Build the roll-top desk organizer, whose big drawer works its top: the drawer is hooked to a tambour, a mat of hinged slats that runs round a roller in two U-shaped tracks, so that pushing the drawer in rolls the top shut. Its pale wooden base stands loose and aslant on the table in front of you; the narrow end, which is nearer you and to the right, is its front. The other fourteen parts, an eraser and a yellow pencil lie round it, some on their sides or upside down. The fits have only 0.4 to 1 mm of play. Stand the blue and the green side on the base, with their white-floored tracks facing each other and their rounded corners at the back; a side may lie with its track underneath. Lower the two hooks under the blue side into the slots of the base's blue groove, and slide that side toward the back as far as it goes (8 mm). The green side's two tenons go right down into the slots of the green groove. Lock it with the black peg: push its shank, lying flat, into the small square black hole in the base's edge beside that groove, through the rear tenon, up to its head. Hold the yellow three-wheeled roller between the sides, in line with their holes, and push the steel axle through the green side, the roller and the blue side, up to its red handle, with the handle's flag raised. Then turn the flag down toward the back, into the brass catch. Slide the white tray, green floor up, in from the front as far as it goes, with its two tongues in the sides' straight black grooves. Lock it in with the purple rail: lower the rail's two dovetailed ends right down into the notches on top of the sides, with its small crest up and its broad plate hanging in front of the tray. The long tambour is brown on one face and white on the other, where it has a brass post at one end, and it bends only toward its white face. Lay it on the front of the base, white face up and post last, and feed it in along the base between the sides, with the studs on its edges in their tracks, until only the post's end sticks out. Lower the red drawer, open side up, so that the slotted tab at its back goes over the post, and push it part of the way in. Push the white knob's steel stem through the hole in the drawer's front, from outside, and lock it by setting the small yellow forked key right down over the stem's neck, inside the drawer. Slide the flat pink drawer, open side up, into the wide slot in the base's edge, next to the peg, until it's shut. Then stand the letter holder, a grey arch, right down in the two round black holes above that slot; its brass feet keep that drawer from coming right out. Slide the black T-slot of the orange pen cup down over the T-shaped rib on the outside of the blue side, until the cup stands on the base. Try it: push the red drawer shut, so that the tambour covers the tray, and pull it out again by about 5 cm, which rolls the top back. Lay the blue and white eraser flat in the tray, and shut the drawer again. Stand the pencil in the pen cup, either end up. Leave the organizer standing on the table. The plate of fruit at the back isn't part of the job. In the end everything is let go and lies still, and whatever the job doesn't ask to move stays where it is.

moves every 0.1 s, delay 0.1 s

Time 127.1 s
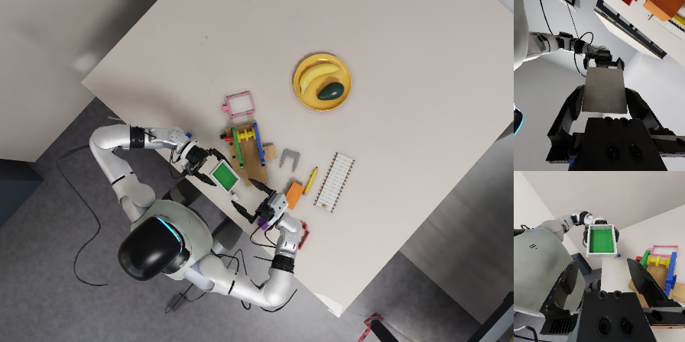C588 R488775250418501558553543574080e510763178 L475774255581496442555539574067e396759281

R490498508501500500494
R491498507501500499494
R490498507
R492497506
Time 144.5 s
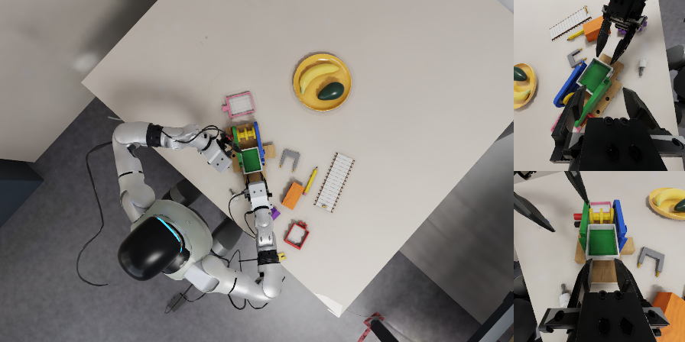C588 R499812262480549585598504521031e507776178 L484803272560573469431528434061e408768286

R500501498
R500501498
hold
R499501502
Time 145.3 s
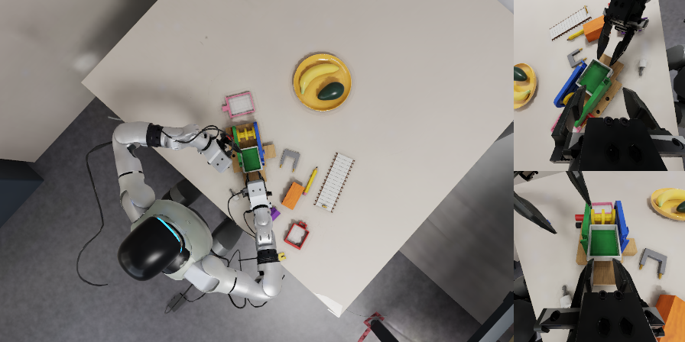C588 R498812263480549585598504521031e507777179 L484803272560573469431528434061e408768286

R499502507
R499502506
R500502507
R500501506
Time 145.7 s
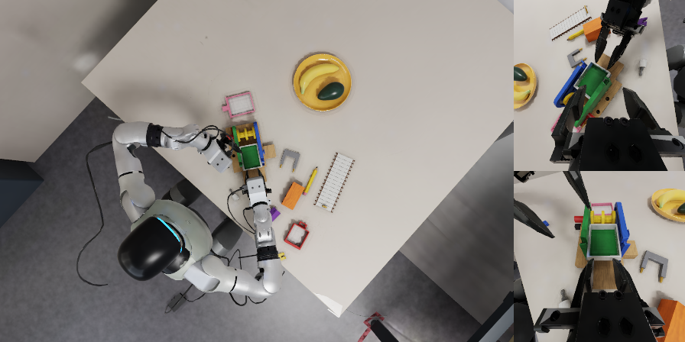C588 R497812265480550584598504521031e508778181 L484803272560573469431528434061e408768286

R500501507
R499501507
R499501507
R500501506
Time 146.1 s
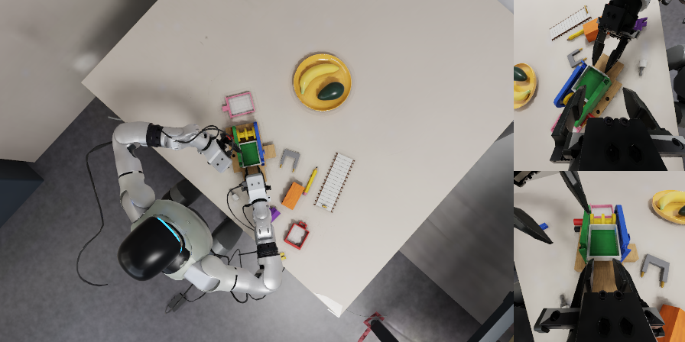C588 R497812267480549584598504521031e508778183 L484803272560573469431528434061e408768286

R500499507
R500499505
R500500503
hold
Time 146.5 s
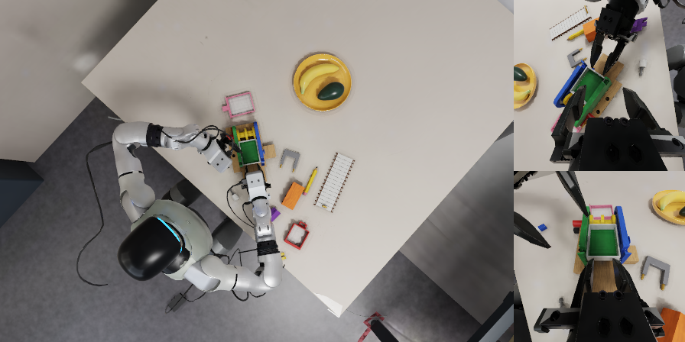C588 R497812269480550584598504521031e508779185 L484803272560573469431528434061e408768286

hold
hold
hold
hold
hold
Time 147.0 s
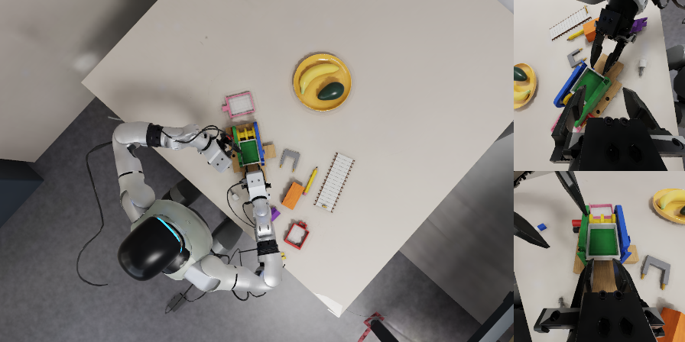C588 R497813269480551584598504521031e508778185 L484803272560573469431528434061e408768286

R500500500
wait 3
R502495492 L497490502
R503490483 L492480504
R504487473497497499500 L491474504
R503487469494493498500 L493474501
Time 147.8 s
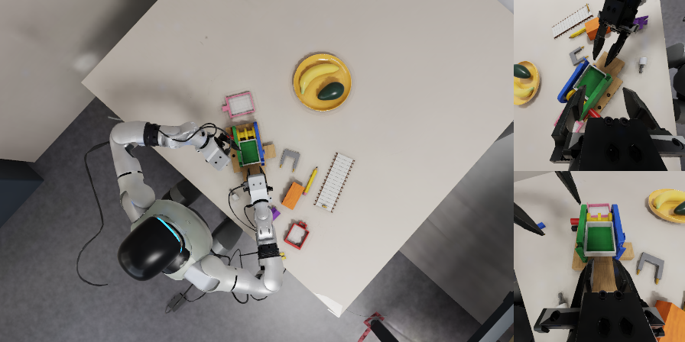C588 R499811265481551584598503520031e508776182 L483800274560574470431529434061e407766285

R505490464489489495500 L497484499
R506492461486487494500 L499492498
R503496473490490496500 L500497498
R504499474489490496505 L500497498
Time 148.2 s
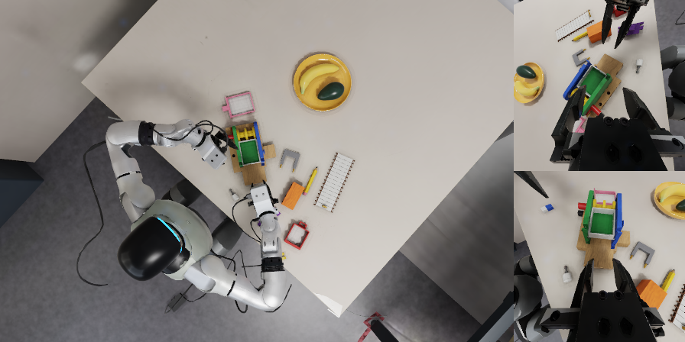C588 R502807254476562575595500531031e509765175 L481795274560574470431529434061e405763285

R506500471487488494505 L500497499
R513500463484486491508 L500497499
R512501461483485492506 L500498499
R513503461482485492508
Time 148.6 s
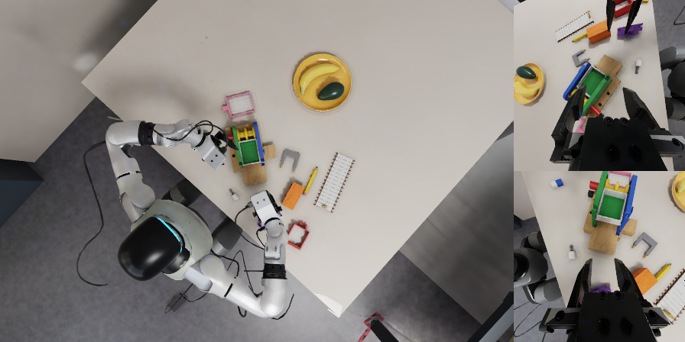C588 R503805243468575559588500548039e508758172 L481795274560574469431529434061e405763285

R516504461482486491506
R512505473487492494500
R511507475488493494506
R509509477489492494505
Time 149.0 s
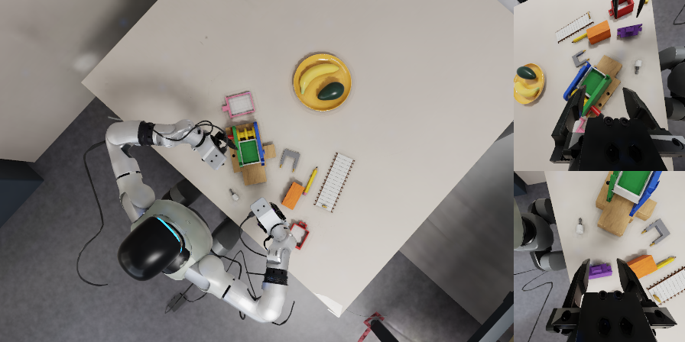C588 R505806234467585542580502560047e507754170 L481795274560574469431529434061e405763285

R510509477489493493500
R508511482490494494500
R507512486491495495500
R505513489492496496500
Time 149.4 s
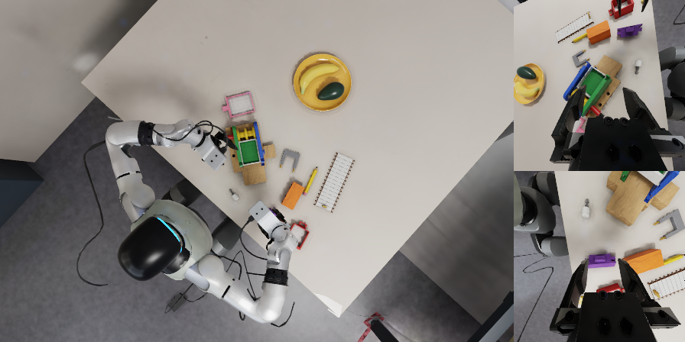C588 R506809229469590530574503567049e507754170 L481795274560574469431529434061e405763285

R505511490493497497500
R505508492495499498500
R505508494497500498500
R504509495
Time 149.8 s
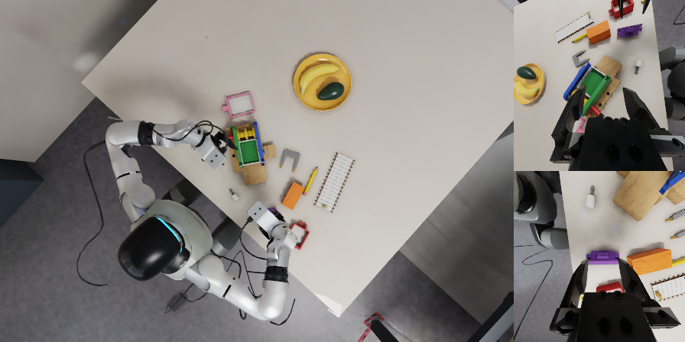C588 R507812227470592524571505571049e508755171 L481795274560574469431529434061e405763285

R503510496
R503510496498501499500
R503507496
R503504496
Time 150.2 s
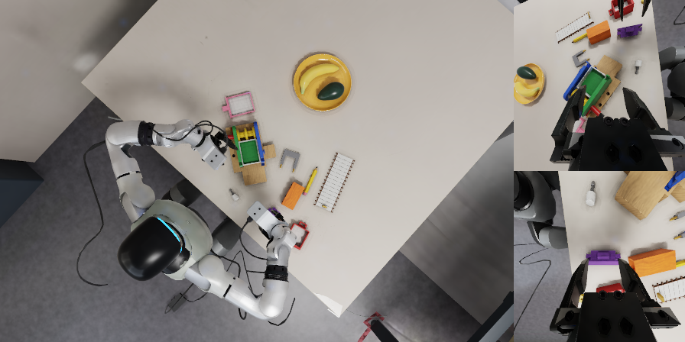C588 R506814227470593523570505571049e508756172 L481795274560574469431529434061e405763285

R503503495
R503503495
R503503495
R503502496
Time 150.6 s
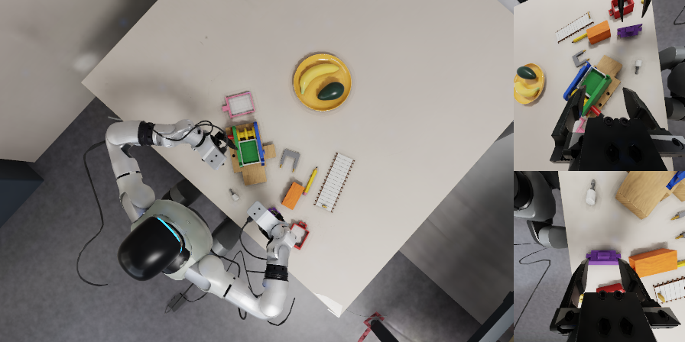C588 R506814227470593523570505571049e508756172 L481795274560574469431529434061e405763285

R502502498
R502501499
hold
hold
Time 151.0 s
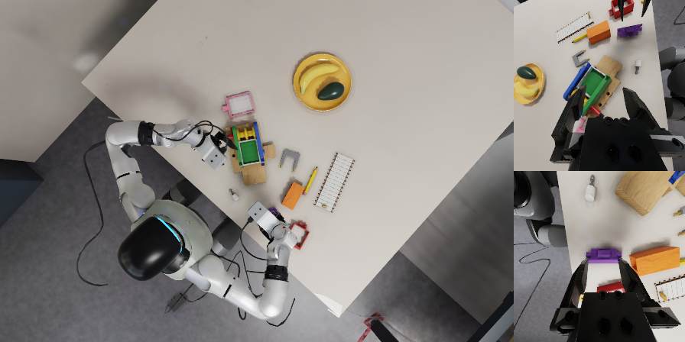C588 R507815226471593522571505570049e508757172 L481795274560574469431529434061e405763285

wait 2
R499508502
R500516503
R499522505501500501495
R499522505501500500495
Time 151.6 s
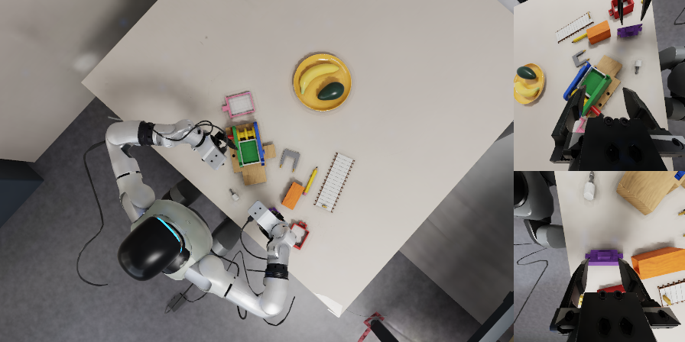C588 R507820227470593522571506570048e508759173 L481795274560574469431529434061e405763285

R499518504
R499513503
R500507502
R499505501
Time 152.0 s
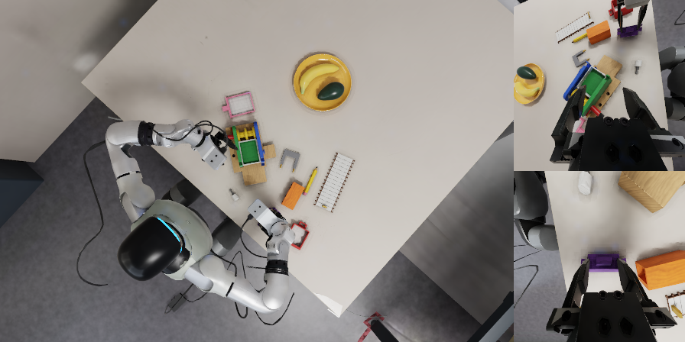C588 R507825227471593522571506570045e509762174 L481795274560574469431529434061e405763285

R499502501500500500460
R499501501500500500460
R499501500500500500470
R499500501500500500476
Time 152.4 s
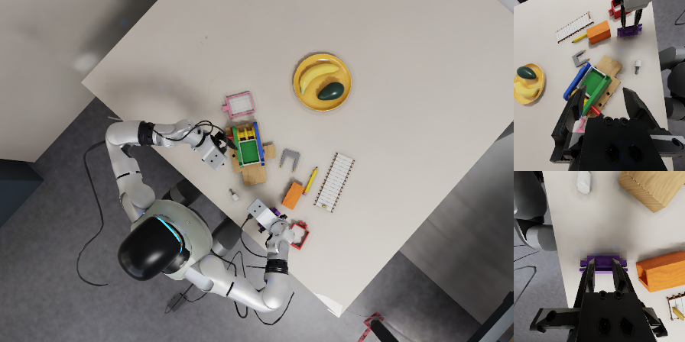C588 R507825228471593522571505570026e509762174 L481795274560574469431529434061e405763285

R499500501500500500476
R500500500500500500476
R501491499
R501482498
R502472494504503502490
R500468492508505505490
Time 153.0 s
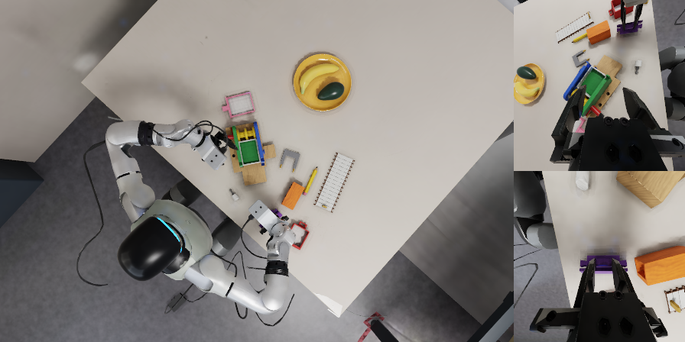C588 R508821226473593523573505568026e508759172 L481795274560574469431529434061e405763285

R499466496512509507490
R496466504516510509490
R493468516518512509490
R492471524518512509490
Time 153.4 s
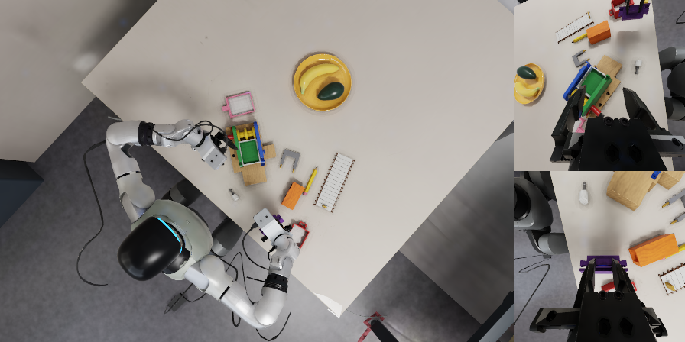C588 R509811224470587540582502558026e504753166 L481795274560574469431529434061e405763285

R488473534518512509490
R488475537517513509490
R490483526511509507490
R490484527510508506490
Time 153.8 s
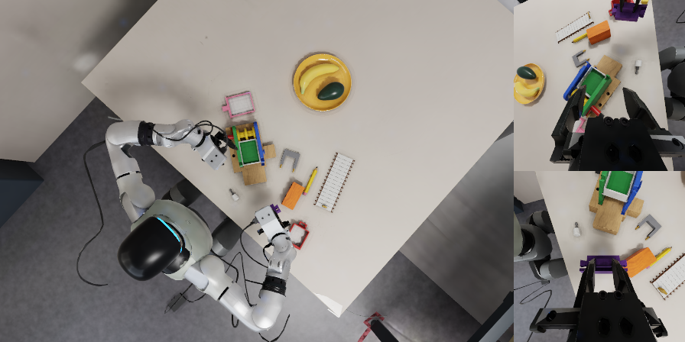C588 R507804234470576557588500547026e504752166 L481795274560574469431529434061e405763285

R490483532511509505490
R489483533511508505490
R489486534510508506490
R489488537510509506490
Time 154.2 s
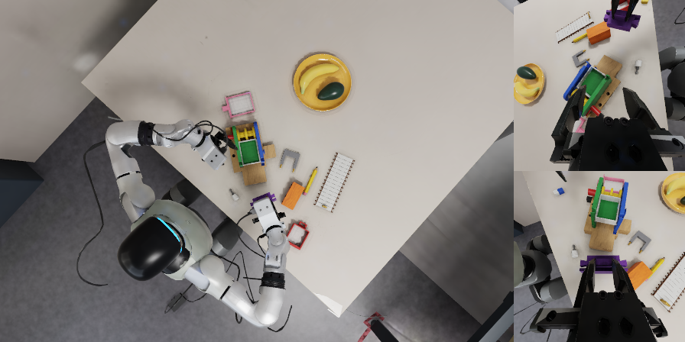C588 R504800243472568568593501537026e506755168 L481795274560574469431529434061e405763285

R487488541511509506490
R488492540510508505490
R490495538509507504490
R493497533508507503490e505526523
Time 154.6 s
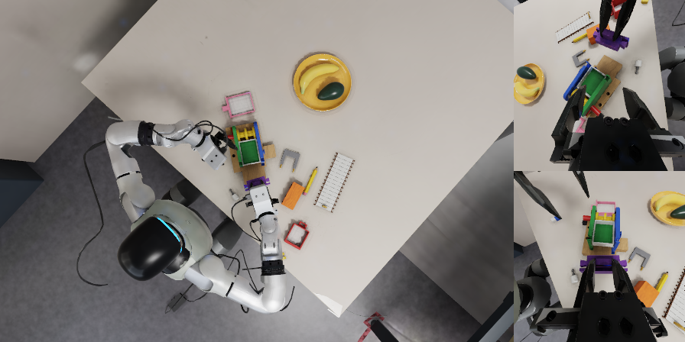C588 R498798259475557578596504528026e509763176 L481795274560574469431529434061e405763285

R497498524505506502490e502520517
R498497520505504501490
R500498517504503499490
R498499516504502500490
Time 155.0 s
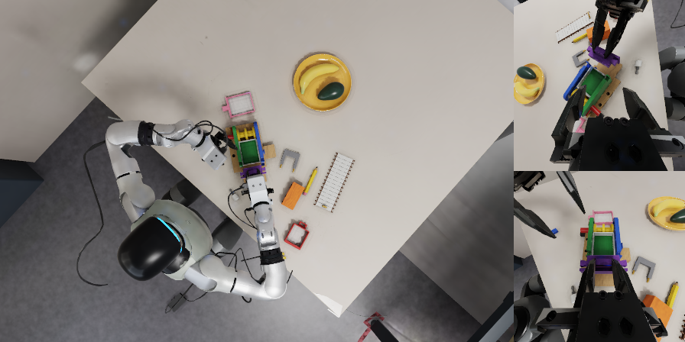C588 R497800265478553582597506523026e510769182 L481795274560574469431529434061e405763285

R499499513504502500490
R499498512504501499490
R500496509503501499490
R499499508
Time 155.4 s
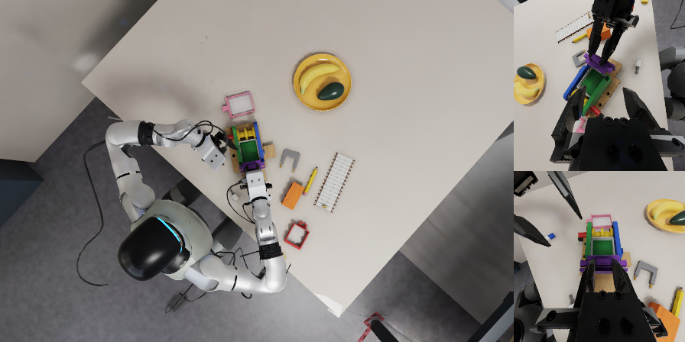C588 R497801269480552583598506520026e510772185 L481795274560574469431529434061e405763285

R499499508
R498501508
R500499506
R500496505503499499490
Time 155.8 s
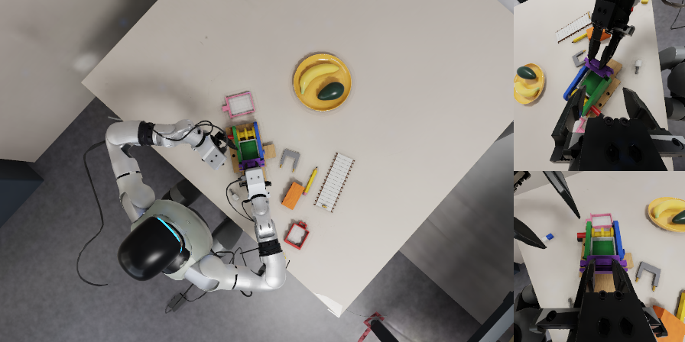C588 R497803270480552583598506520026e510773187 L481795274560574469431529434061e405763285

R499494504503499499490
R499494504
R498494503
R498494503
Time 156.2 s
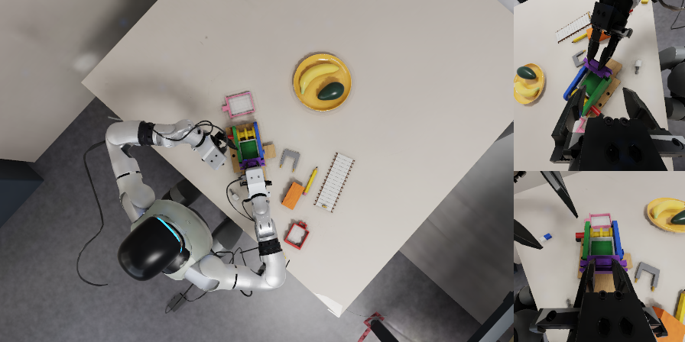C588 R497803271481552583598505519026e510774187 L481795274560574469431529434061e405763285

R499495502
R499495502
R499496501
R499497501
hold
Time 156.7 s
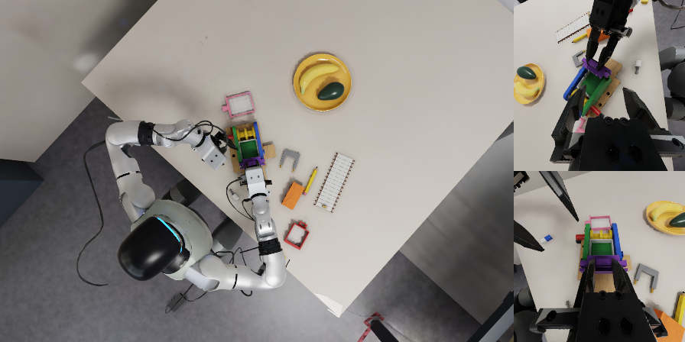C588 R497802271481550584598504520026e510774187 L481795274560574469431529434061e405763285

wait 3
R499502501499500500490
R498504503497499499490
R499504502
R501505500
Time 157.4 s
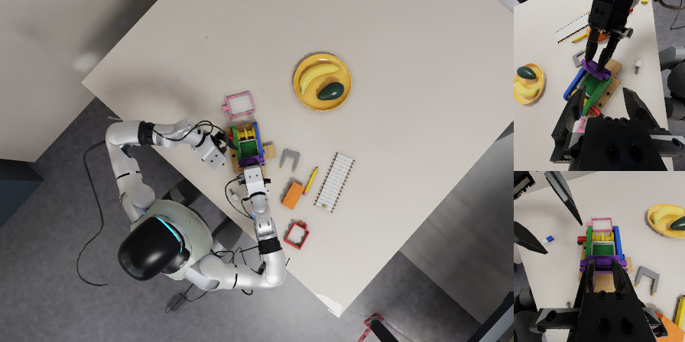C588 R496802272480551583598503522026e510773188 L481795274560574469431529434061e405763285

R501504499
R501503499
R501503499
R501503499
R501502500
hold
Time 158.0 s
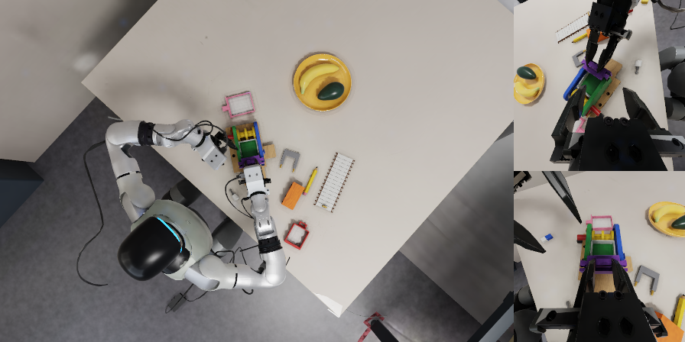C588 R496802272480552583598504522026e510773189 L481795274560574469431529434061e405763285

hold
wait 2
R501499500501501501490
R501498501
R501500501
